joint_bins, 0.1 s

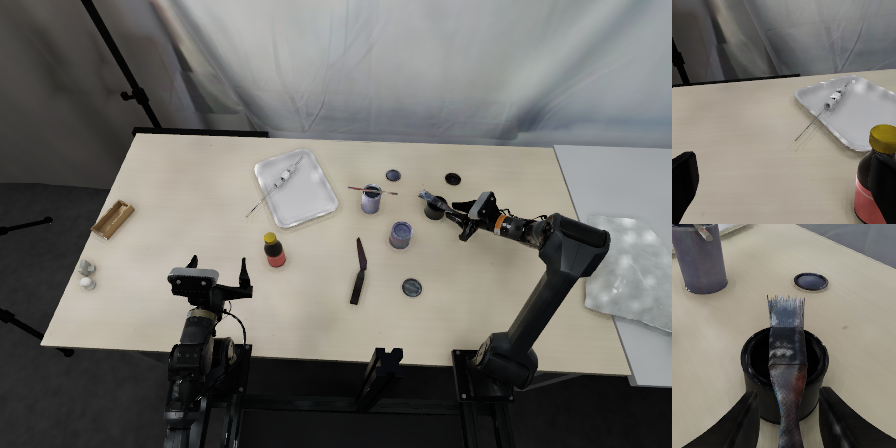R joints -24 131 -62 -92 -62 27, 440 -286 51, 54 72 -43, 82 -57 7, 32. L joints 1 1 -1 2 14 5, 186 307 187, 98 7 -18, 5 -99 -13, 100. Camera -148 30 931, 52 2 -86, 4 -100 0

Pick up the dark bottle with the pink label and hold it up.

128 127 129 128 128 127 92 123 133 126 133 130 135 255
